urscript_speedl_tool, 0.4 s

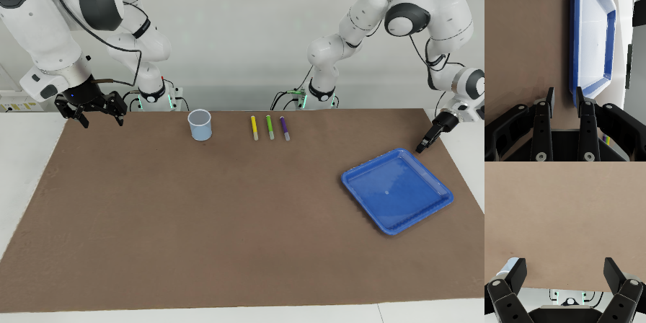R -356 544 503, 2 100 7, -100 2 -7, 88. L 718 841 672, -66 49 -57, -44 -87 -23, 31. Camera 875, 1 81 58, 100 -2 0

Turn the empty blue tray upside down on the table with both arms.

speedl(in_tool([0.000, 0.000, 0.000, 0.00, 0.00, 0.00]), a=5) # right
rq_move(0) # right
speedl(in_tool([0.003, 0.028, 0.066, 0.00, 0.00, 0.00]), a=5) # left
rq_move(165) # left
